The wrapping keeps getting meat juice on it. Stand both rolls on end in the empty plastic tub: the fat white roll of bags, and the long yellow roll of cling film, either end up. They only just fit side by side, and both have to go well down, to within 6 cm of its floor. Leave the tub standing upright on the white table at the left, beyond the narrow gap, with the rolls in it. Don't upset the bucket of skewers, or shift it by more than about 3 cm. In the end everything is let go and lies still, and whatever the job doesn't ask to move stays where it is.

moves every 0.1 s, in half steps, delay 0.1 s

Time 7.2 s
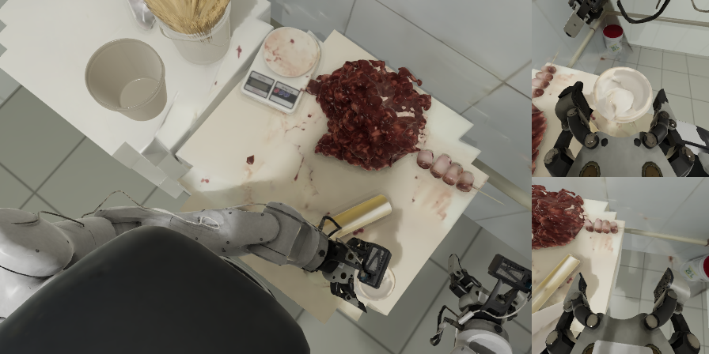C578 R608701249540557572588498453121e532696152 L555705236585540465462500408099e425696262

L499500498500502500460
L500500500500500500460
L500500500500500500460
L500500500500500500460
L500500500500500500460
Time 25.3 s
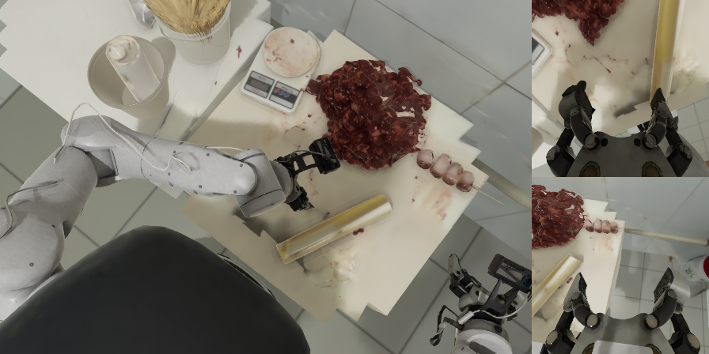C578 R608701249540557572588498453121e532696152 L519720290537591518542501409101e419675300

L553520457497500511500
L535512470499500505500
L535512470499500505500
L543520463496498509500e564484490
L551520456496500509500e571480486
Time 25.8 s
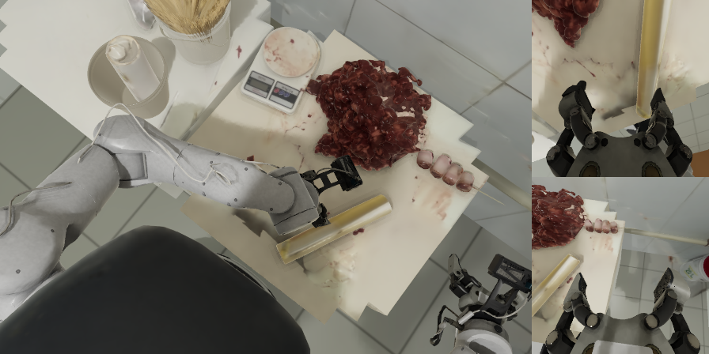C578 R608701249540557572588498453121e532696152 L529725280530594515543501410101e433673299

L536512474
L528512476498498504500
L526512477496498505500
L526510477498500504500e539482491
L522508482498500504500e533478497
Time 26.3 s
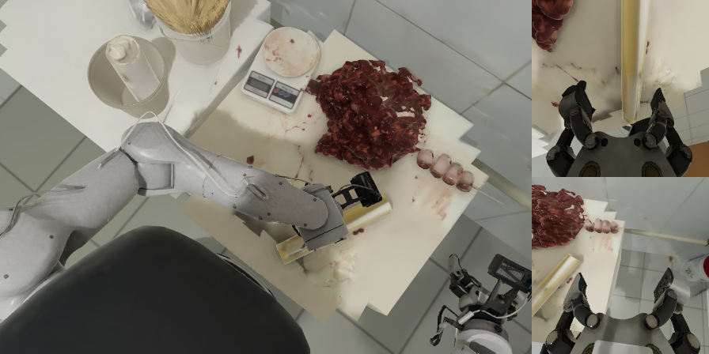C578 R608701249540557572588498453121e532696152 L537729273525596513543501410101e445671295

L518504491
L514504492501498502500
L511504491
L509502492499500503500
L510502494e517482501
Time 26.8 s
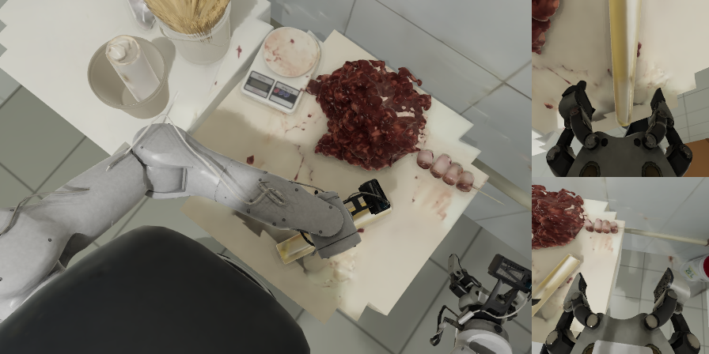C578 R608701249540557572588498453121e532696152 L541730269523597512543501410101e451668293

L510502494e518480503
L511502498
L506502499
hold
hold
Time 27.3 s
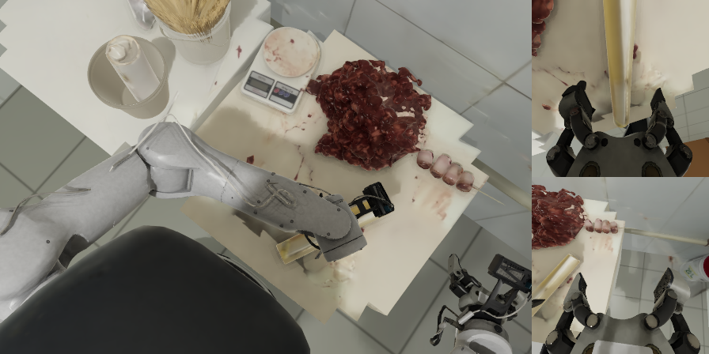C578 R608701249540557572588498453121e532696152 L543731268522597512543501410101e454666292

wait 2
L516524507496500512500
L526546512492500521500
L524540513492496519500
L513534506493496511500
L507534503495500508500
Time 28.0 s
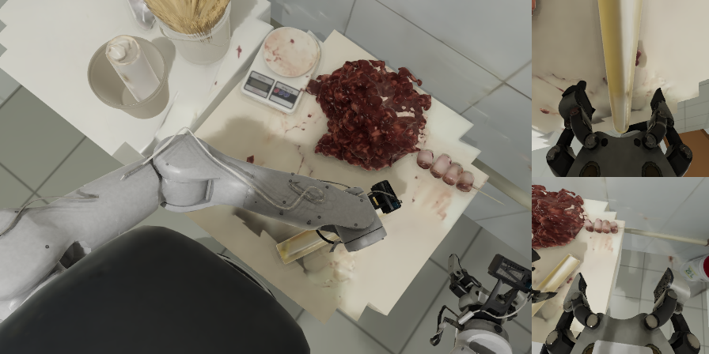C578 R608701249540557572588498453121e532696152 L546739270511599507543502410101e461665287

L501534502497500507500e520490486
L502530499497500507500e521486488
L501516506
L500512504
L500514500
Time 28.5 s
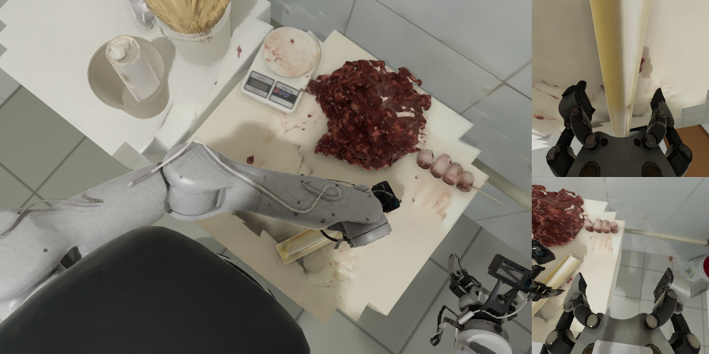C578 R608701249540557572588498453121e532696152 L547745270506600505544502410101e465663283

L499516498499500503500
L498514497
L499512498
L499514498
L498512497e505492501
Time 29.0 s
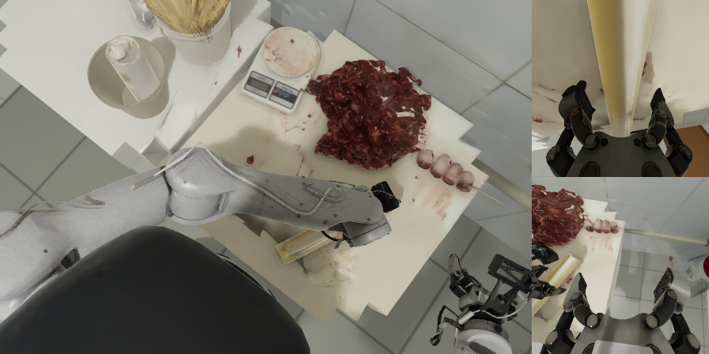C578 R608701249540557572588498453121e532696152 L547748271506600505544502410101e466664281

L498508497498500501460e504490502
L500500507501500502460
L499500503500500500460
L501498497500502500460
L500500500500502500460
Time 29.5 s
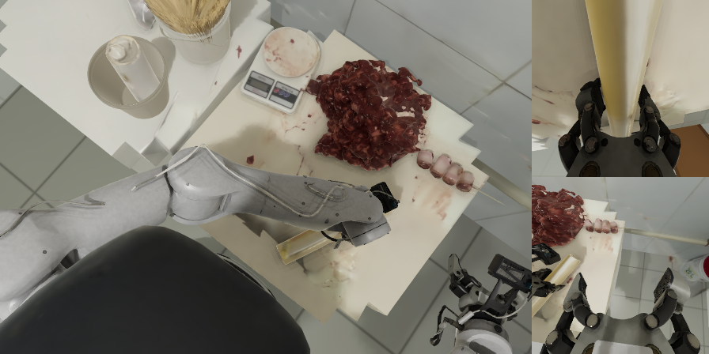C578 R608701249540557572588498453121e532696152 L547749270505600504544502410057e467663281

L500500500500500500460
L500500500500500500460
L500500500500500500460
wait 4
L493458509507500489490
L490414518513498478490
L480396533517502469490
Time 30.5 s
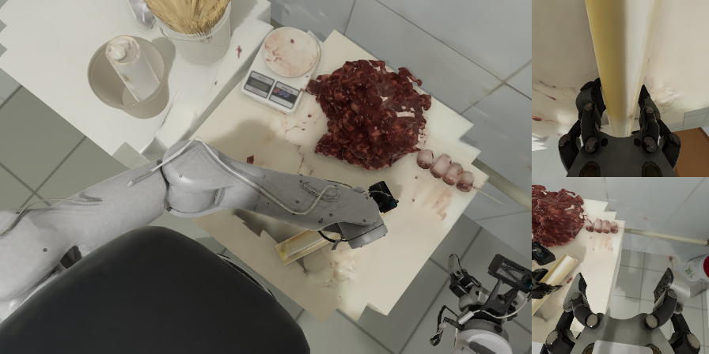C578 R608701249540557572588498453121e532696152 L546744271509599508545503411057e463662286

L473400544517504466490
L462406553520506467490
L459408557520504467490
L458408558519504465490
L457408561519504465490
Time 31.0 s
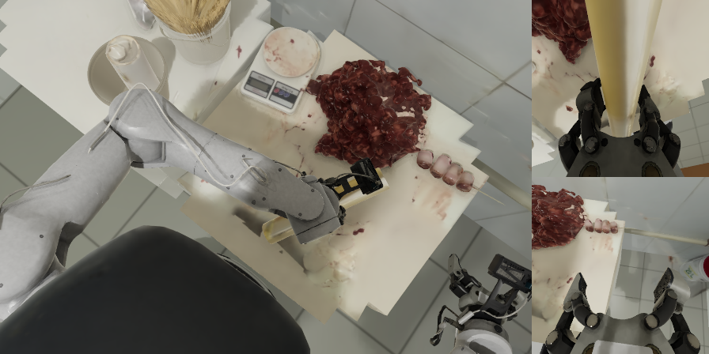C578 R608701249540557572588498453121e532696152 L538721283537590523544505410057e441658306

L454412563519504465490e386508528
L450416565517504466490e378518514
L443426564512502470490
L443426569514504468490
L441428573514504468490
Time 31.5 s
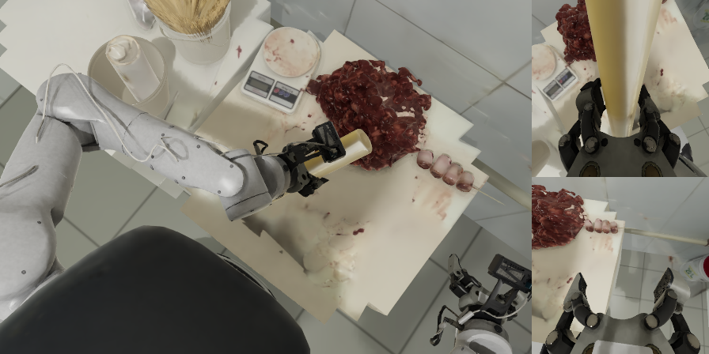C578 R608701249540557572588498453121e532696152 L526700299562571533541506409057e412658312

L437432575512502470490e363490473
L436430576512502470490e366480463
L436430576512502470490
L433434575512502470490
L432434573513502471490
